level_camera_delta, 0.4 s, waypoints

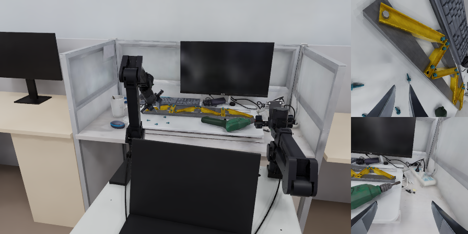R 459 482 1133, 21 11 97, 98 -11 -19, 88. L -100 537 1375, 29 82 49, 65 -54 53, 21. Camera 593, 0 39 92, 100 -1 0

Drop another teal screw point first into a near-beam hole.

R500500500 L476503483469459480501
